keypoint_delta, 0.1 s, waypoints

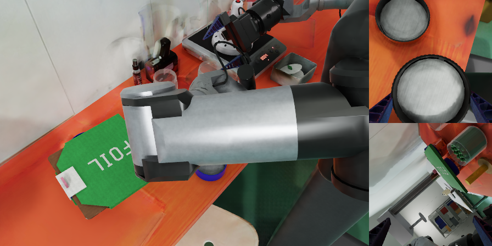R 87 548 720, -80 27 -53, 51 77 -38, 103. L 172 703 560, 29 86 42, 92 -12 -37, 91. Camera 772, 0 77 64, 100 0 0

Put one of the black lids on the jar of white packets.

R499499500498498500503505499 L449460501517442557552487511
